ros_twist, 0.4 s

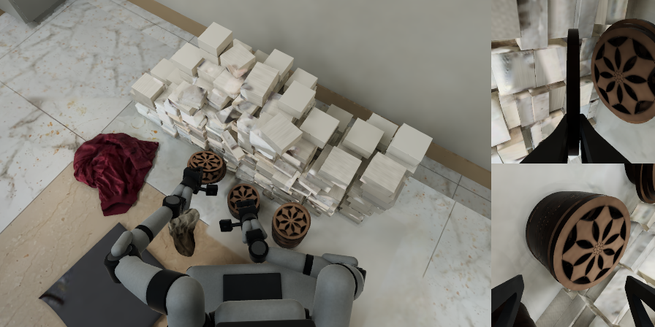R 390 14 136, 56 10 -83, 81 17 56, 88. L 558 195 184, 80 -32 -51, -47 20 -86, 9. Camera 44 42 1382, 41 -2 -91, -2 -100 1

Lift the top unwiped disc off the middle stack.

right_twist: {linear: {x: 0.001, y: 0.000, z: -0.010}, angular: {x: 0.03, y: 0.02, z: -0.05}}
right_gripper: {position: 0.090}
left_twist: {linear: {x: 0.002, y: -0.003, z: -0.003}, angular: {x: -0.03, y: -0.02, z: 0.02}}
left_gripper: {position: 0.000}
